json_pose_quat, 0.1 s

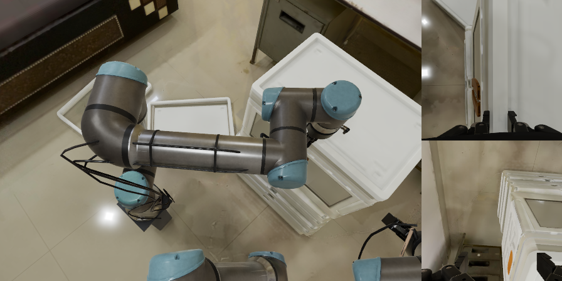R 378 -371 837, 49 -1 -87, 1 100 0, 87. L 472 -50 794, 25 0 -97, 96 -10 24, 25. Camera -7 -60 1572, 31 27 -91, 66 -75 0
{"right": {"position": [0.378, -0.371, 0.837], "rotation": [0.255, 0.006, 0.967, -0.003], "gripper": 0.087}, "left": {"position": [0.472, -0.050, 0.794], "rotation": [0.083, 0.736, 0.666, 0.092], "gripper": 0.025}}

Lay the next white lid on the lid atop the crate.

{"left": {"position": [0.472, -0.051, 0.793], "rotation": [0.084, 0.736, 0.665, 0.091], "gripper": 0.005}}
